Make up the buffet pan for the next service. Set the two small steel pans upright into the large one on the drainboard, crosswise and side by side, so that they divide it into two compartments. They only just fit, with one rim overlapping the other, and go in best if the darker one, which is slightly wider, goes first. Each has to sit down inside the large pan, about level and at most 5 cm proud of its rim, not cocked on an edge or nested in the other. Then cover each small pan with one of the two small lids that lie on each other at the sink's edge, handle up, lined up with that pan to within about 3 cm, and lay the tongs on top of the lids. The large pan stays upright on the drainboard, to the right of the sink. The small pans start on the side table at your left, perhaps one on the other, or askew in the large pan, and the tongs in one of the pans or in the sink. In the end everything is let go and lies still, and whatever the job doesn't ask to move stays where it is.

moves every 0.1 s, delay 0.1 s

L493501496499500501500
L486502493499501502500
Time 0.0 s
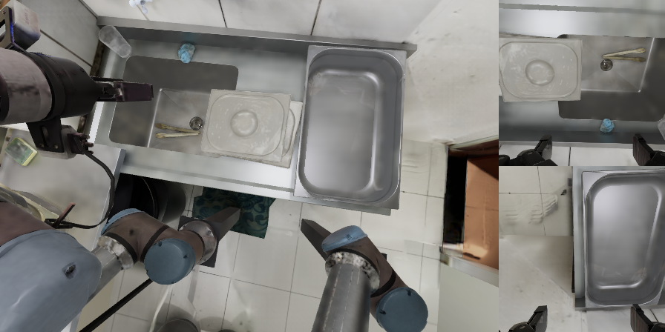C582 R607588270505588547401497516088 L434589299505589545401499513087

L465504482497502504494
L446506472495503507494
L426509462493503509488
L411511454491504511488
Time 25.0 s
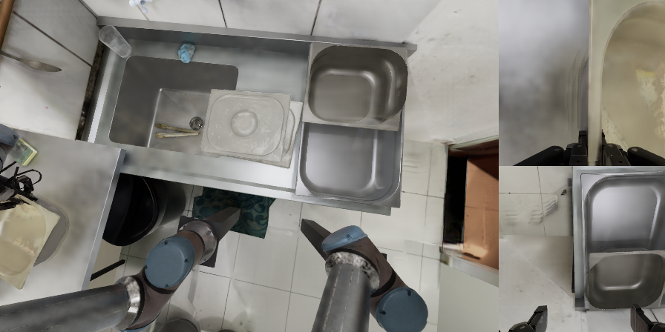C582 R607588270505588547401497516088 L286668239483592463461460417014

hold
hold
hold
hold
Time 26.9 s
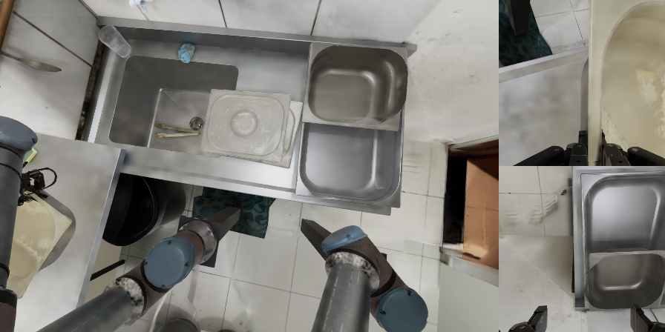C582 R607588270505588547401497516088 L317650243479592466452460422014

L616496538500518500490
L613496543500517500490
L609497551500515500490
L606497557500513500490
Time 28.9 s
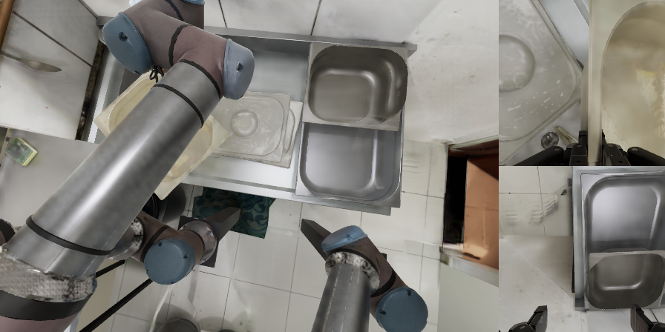C582 R607588270505588547401497516088 L446643313471592473434460436014

L621491498499483500490
L622491491499481500490
L624490485499480500490
L625490482500479500490
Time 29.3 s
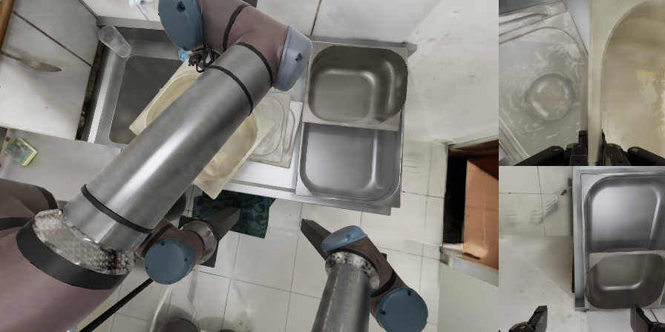C582 R607588270505588547401497516088 L474641314476592469444460428014

L626490479500479500490
L626490478500478500490
L626489477499478500490
L626489477499478500490
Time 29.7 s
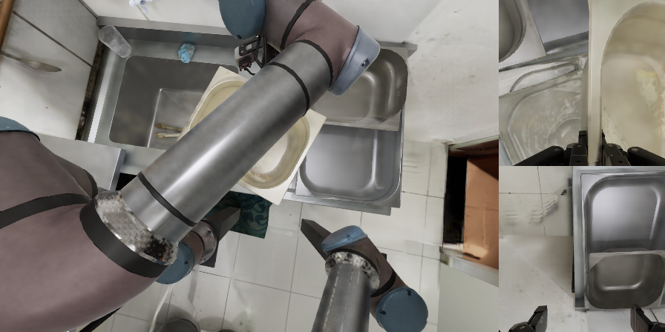C582 R607588270505588547401497516088 L504638310481592465457461419014

L626489477499478500490
L626490477499478500490
L622495478499479500490
L618499479499480500490
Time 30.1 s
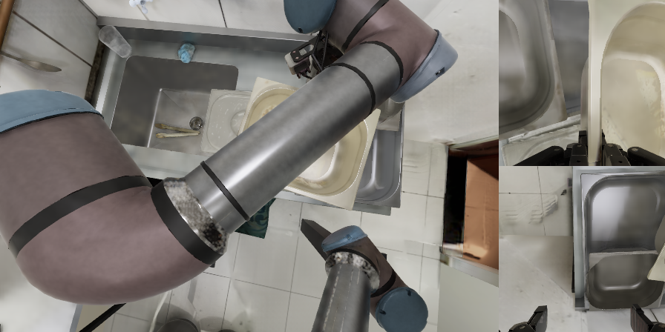C582 R607588270505588547401497516088 L534636305488592462473460412014

L603510483500485500490
L591519486500488500490
L569521490500492500490
L552521493500495500490
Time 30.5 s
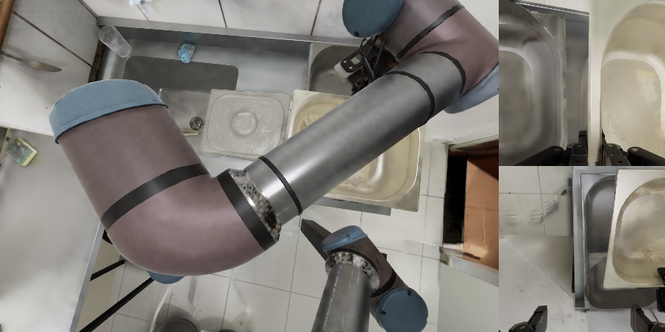C582 R607588270505588547401497516088 L560637301494592461485460409014

L533515496
L520510498
L511506499
L506503499
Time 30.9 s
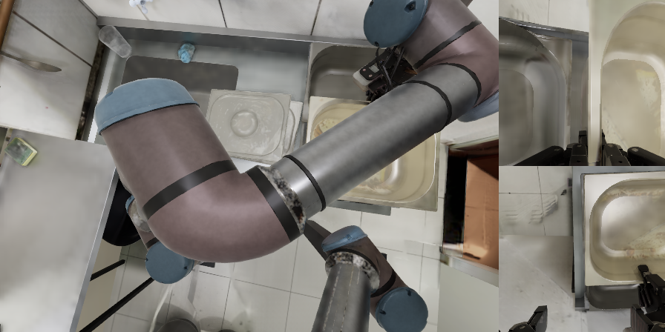C582 R607588270505588547401497516087 L569641299495592461488461409014

L504502499
L502501500
L501501500
hold
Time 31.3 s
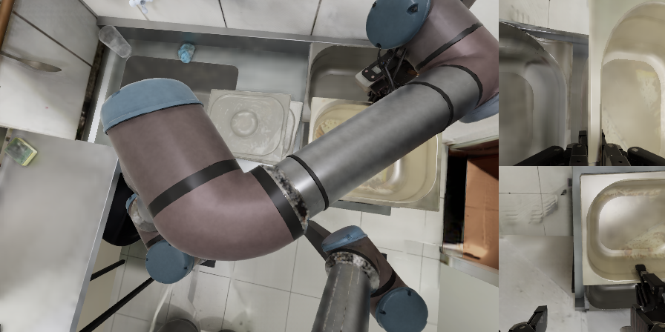C582 R607588270505588547401497516087 L570641299495592461488460409014

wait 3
L498504499
L498507498
L497517495
L496525493
L496529494
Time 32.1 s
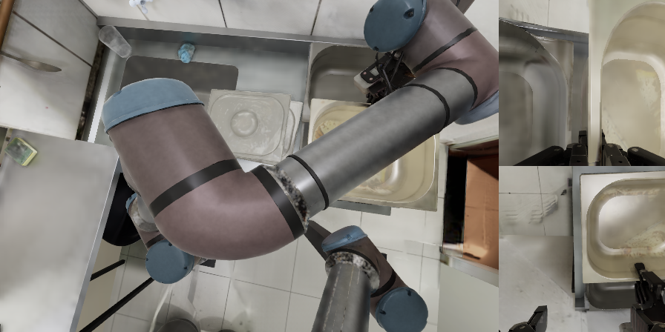C582 R607588270505588547401497516087 L570643299495592461488460409014

L497531494
L498531496
L499530498
L499528499
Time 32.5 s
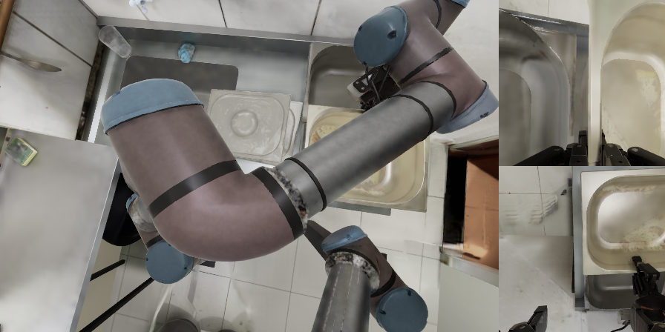C582 R607588270505588547401497516087 L569651298495592461488460409014

L500527499
L499522499
L500517499
L500512499500500500530
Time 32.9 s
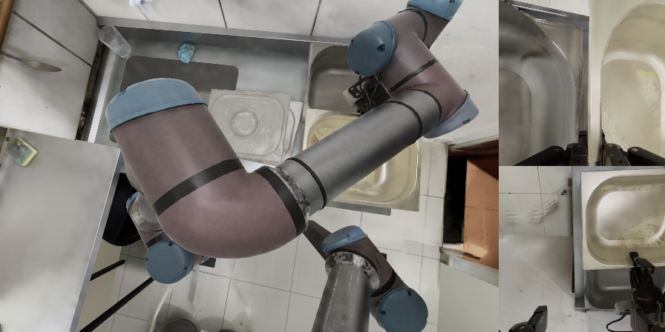C582 R607588270505588547401497516087 L569657298495592461488460409014

L500508499500500500530
L500505499500500501530
L499503500500500501530
L499502500500500501521
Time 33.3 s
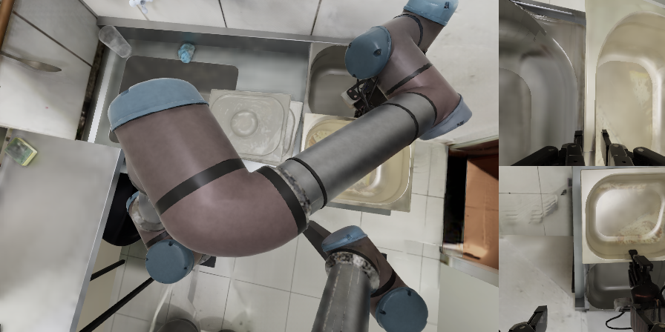C582 R607588270505588547401497516087 L569659297495592461488460409030

L499502500500500501506
hold
hold
hold
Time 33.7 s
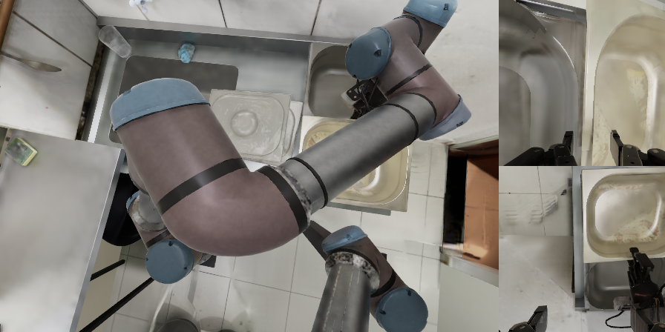C582 R607588270505588547401497516087 L569660297494592461488460409044

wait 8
L500494502
L501488504
L505477504500497500500
L510468504500493500500
L524470487500482500488
L537475469500471500488
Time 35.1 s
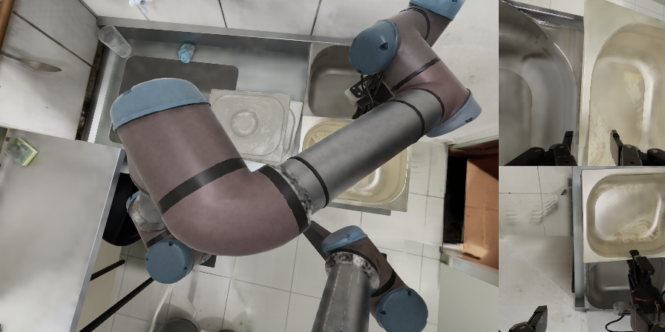C582 R607588270505588547401497516087 L571656298495592461491460409043

L549480452501462499479
L556485440500456500479
L559488435500453500479
L561489432500452500481
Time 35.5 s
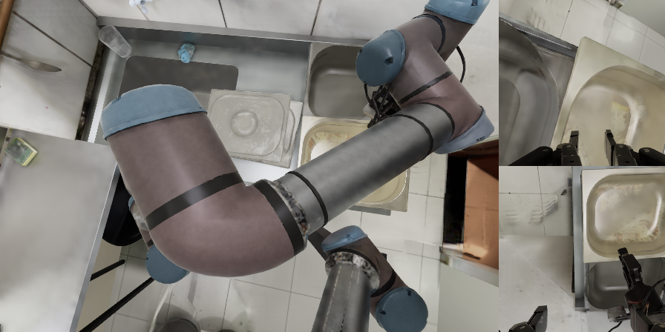C582 R607588270505588547401497516087 L581651289506592462516461409028

L561490431500451500480
L562490431500451499481
L552499441499458499486
L543507451499466499487
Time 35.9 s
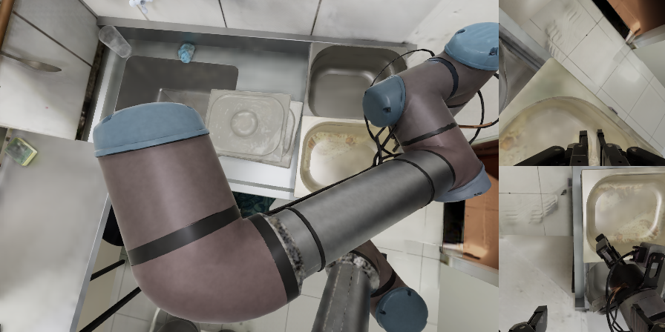C582 R607588270505588547401497516087 L596649273521592468551462423009

L528516467499477499495
L517522480500486500500
L509522489500492500500
L504522495500496500500
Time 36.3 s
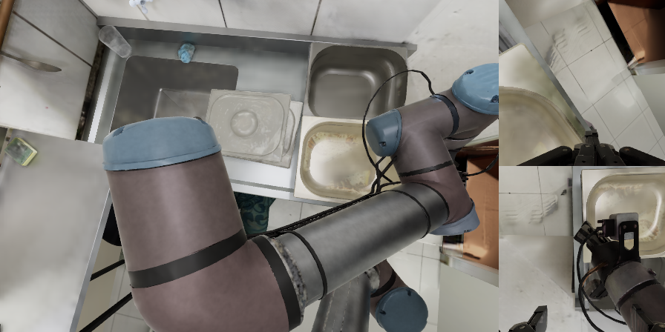C582 R607588270505588547401497516087 L604651264528592473566461436000

L501518497
L500513499
L499509499
L499507500
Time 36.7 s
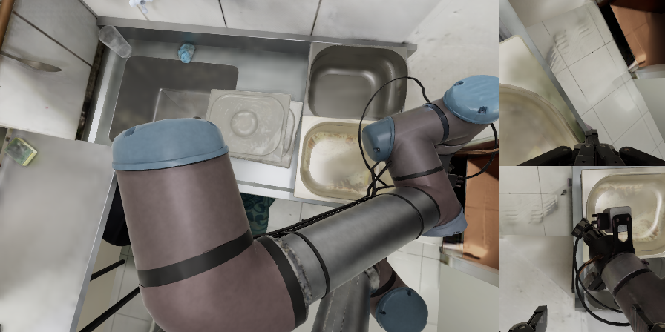C582 R607588270505588547401497516087 L605655263529592473568460438000

L499505500
L499504500
L499503500
L499503500
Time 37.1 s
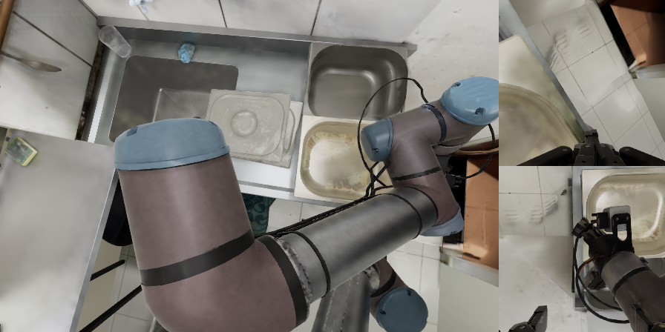C582 R607588270505588547401497516087 L605656263529592473568460438000

L499502500
L499502500
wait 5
L498494501
L497489502
L488476506
L481463511
L459463521499497497514
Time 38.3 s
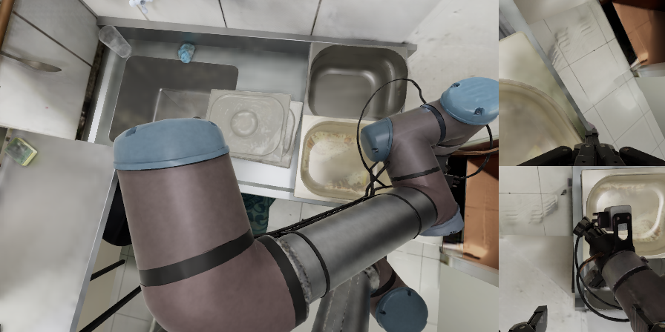C582 R607588270505588547401497516087 L604655263528592473568461438000

L438470529498495495507
L418481535497492494513
L406489540497491492513
L398494542497490492508
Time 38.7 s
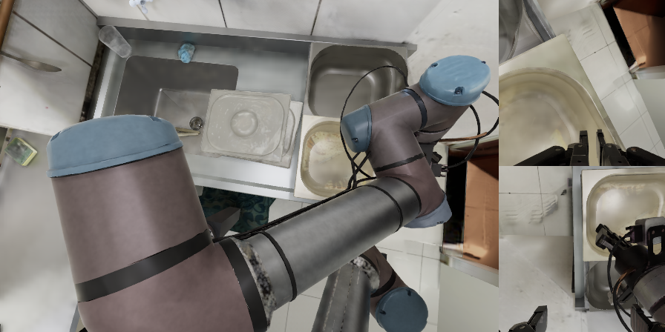C582 R607588270505588547401497516087 L591649269531591473570458441010

L394497543497489492511
L392498544497489491514
L392499544497489491513
L391499544497489491514
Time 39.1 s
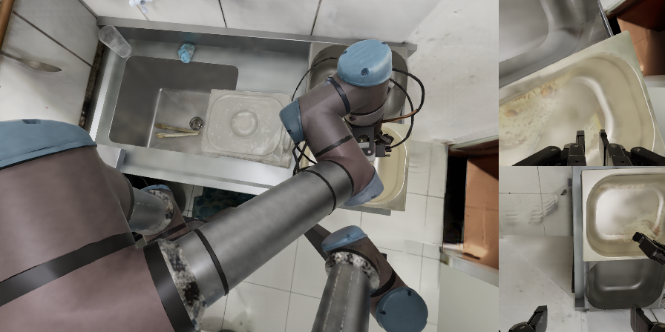C582 R607588270505588547401497516087 L566648279539588473572453449019

L391499544497490491513
L391499544497490492514
L391499544497490492513
L391500544497489492514
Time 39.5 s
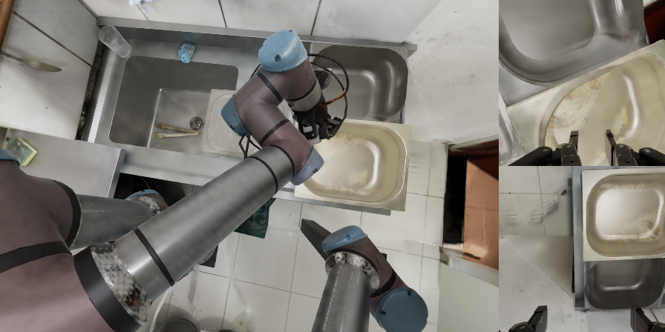C582 R607588270505588547401497516087 L540649290547584475572446457032

L391500544497489492513
L392502542497489491514
L392504541497489491513
L392509539497489491513
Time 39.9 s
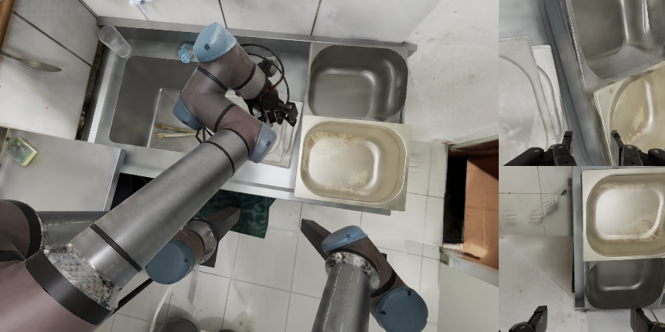C582 R607588270505588547401497516087 L514650300555580477572441465045

L392514537497490492512
L393521534497490492506
L393526531497490492505
L394533527497490492500
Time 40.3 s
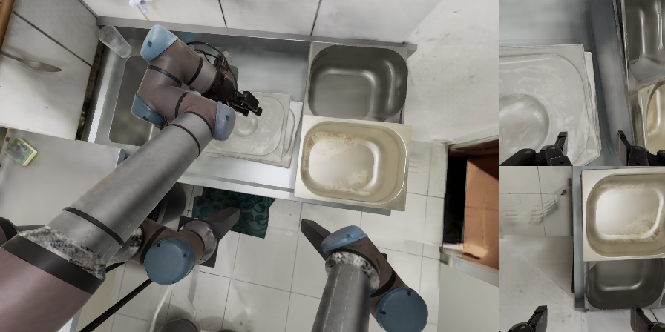C582 R607588270505588547401497516087 L488654309562576479571435473057

L395537525497490492500
L396542523497490493500
L396546521497490493500
L400547519497490493500
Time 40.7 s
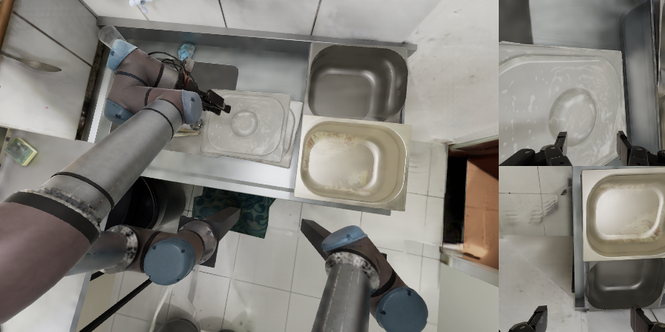C582 R607588270505588547401497516087 L463663315568571482569430481057

L404546518498491493500
L421538514498492494500
L437530511499494495500
L458519508499496497500
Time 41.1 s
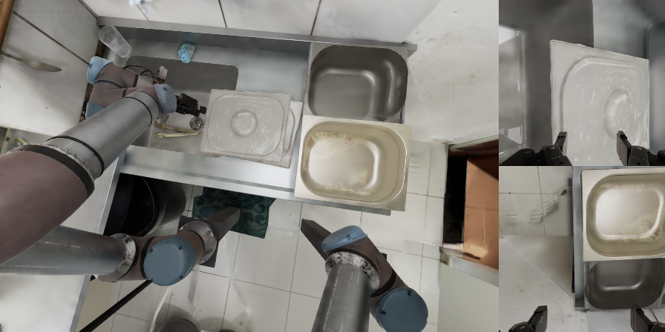C582 R607588270505588547401497516087 L441674319573567486566426488057

L474511505
L486505504
L493501503
L496500502
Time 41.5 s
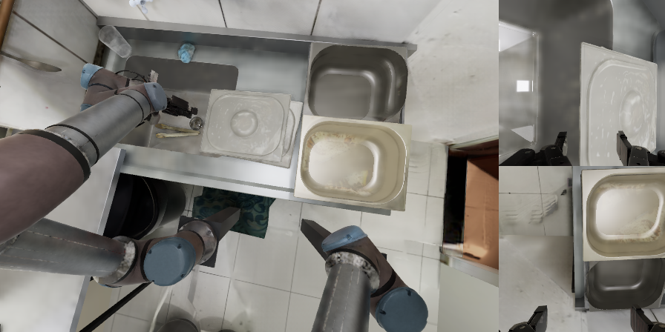C582 R607588270505588547401497516087 L433678320574566487565424490057

L498499502
L499498502
L499498502
L500499501
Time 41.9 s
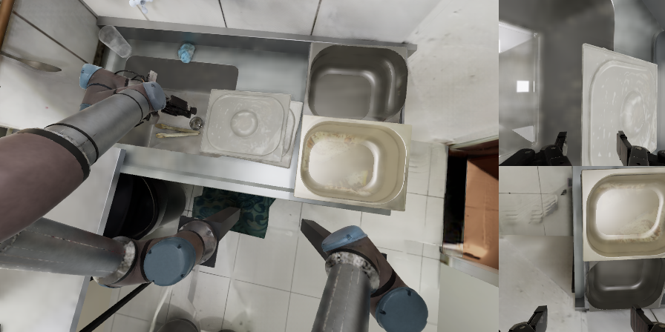C582 R607588270505588547401497516087 L432678320574566487565424490057

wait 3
L506502498
L511505497
L524512493
L536519490
L541524489
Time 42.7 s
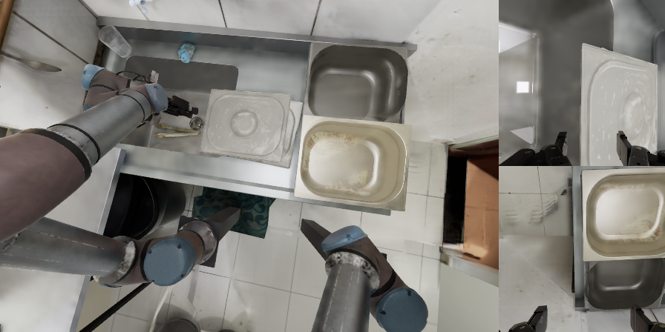C582 R607588270505588547401497516087 L434679320574566488565425490057

L542527489
L538528490
L534527492
L527522493
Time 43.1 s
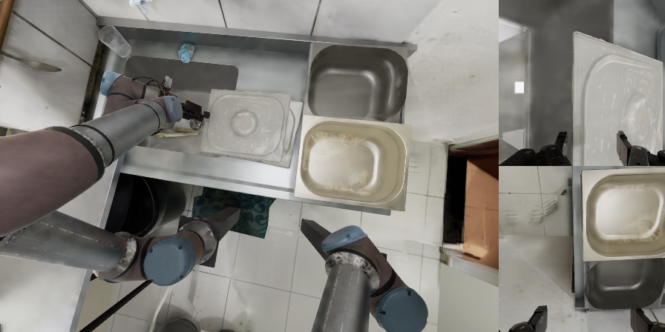C582 R607588270505588547401497516087 L444685318574566488565425490057

L521518495
L514512496
L509508497
L505505498
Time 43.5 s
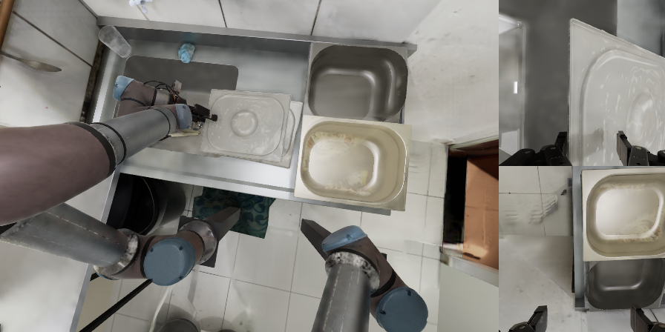C582 R607588270505588547401497516087 L449689317574566488565425490057

L503503498
L502502499
L501502499
L501502499
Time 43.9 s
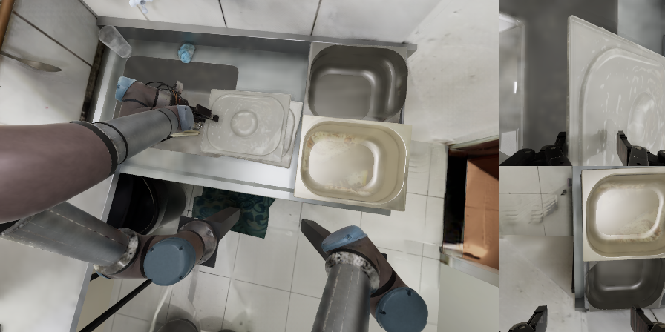C582 R607588270505588547401497516087 L450690317574566488565425490057

hold
hold
hold
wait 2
L498497500501500500470
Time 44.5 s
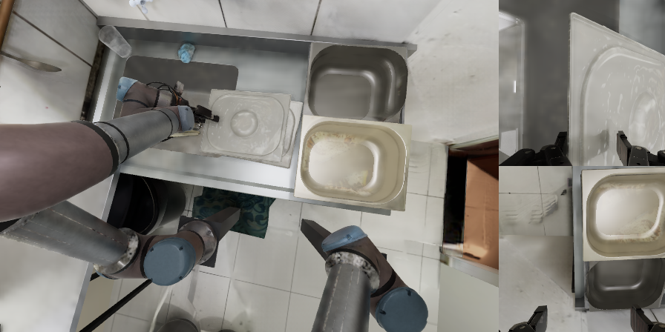C582 R607588270505588547401497516087 L450690317574566487565424490057

L497495501501500500470
L495491501501500500460
L493487502500500500460
L492484502500500500460
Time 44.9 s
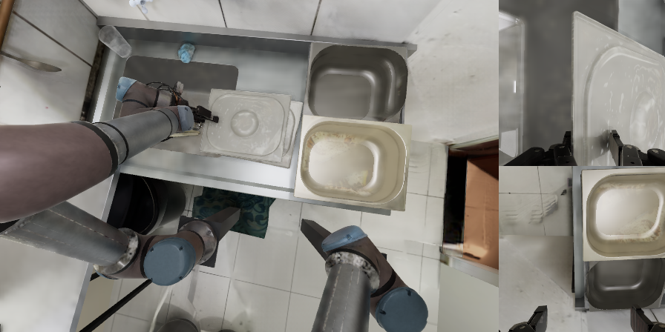C582 R607588270505588547401497516087 L450690316574566487565424490044

L492484502500500500461
L492483502500500500463
L492482502501500500464
L489470503501500500466
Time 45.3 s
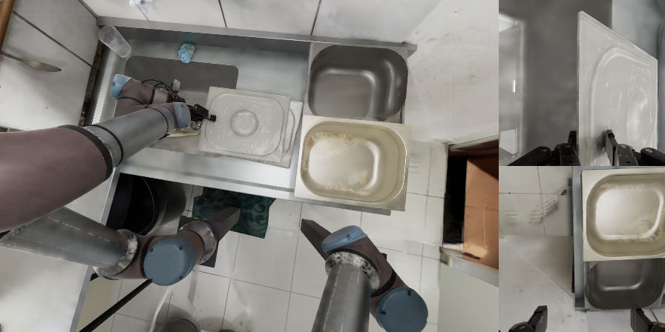C582 R607588270505588547401497516087 L448686317575565487564424490033

L486459503501500501467
L483448504501500501468
L481439504500500501471
L485433503500500500473
